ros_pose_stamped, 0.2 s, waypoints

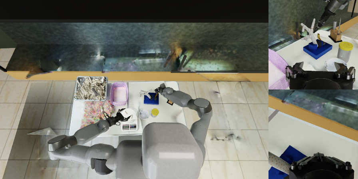R 659 -152 100, 48 24 -84, 47 -88 2, 0. L 380 134 187, 57 -68 -47, -76 -65 0, 88. Camera 30 57 1448, 42 2 -91, 1 -100 -1
right_pose: {position: {x: 0.6590, y: -0.1523, z: 0.0996}, orientation: {x: -0.931, y: -0.233, z: -0.276, w: 0.061}}
right_gripper: {position: 0.0000}
left_pose: {position: {x: 0.3803, y: 0.1345, z: 0.1865}, orientation: {x: 0.778, y: -0.358, z: 0.469, w: 0.219}}
left_gripper: {position: 0.0883}

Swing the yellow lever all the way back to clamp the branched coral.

right_pose: {position: {x: 0.6592, y: -0.1673, z: 0.0646}, orientation: {x: -0.933, y: -0.234, z: -0.269, w: 0.058}}
left_pose: {position: {x: 0.3796, y: 0.1343, z: 0.1856}, orientation: {x: 0.778, y: -0.357, z: 0.468, w: 0.218}}
left_gripper: {position: 0.0894}
